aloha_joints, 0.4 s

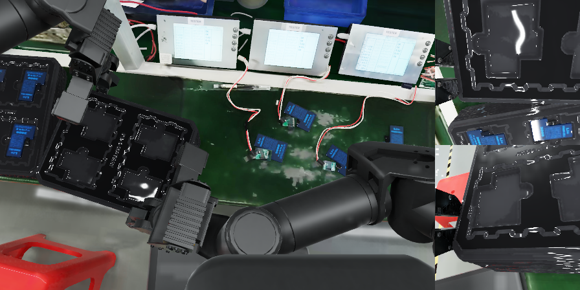R joints -51 -10 99 -122 -141 -36 -67, 149 205 110, -6 47 -88, -27 -86 -44, 16. L joints -91 48 -110 -82 -42 -60 -62, 429 351 105, 2 33 -94, 21 92 33, 16. Camera 148 54 844, 23 2 -97, 8 -100 0
[-1.594, 0.835, -1.925, -1.428, -0.726, -1.052, -1.083, 0.15, -0.893, -0.167, 1.733, -2.135, -2.454, -0.636, -1.169, 0.15]

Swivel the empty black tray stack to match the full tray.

[-1.594, 0.844, -1.927, -1.426, -0.712, -1.051, -1.083, 0.15, -0.905, -0.163, 1.744, -2.129, -2.446, -0.618, -1.167, 0.15]
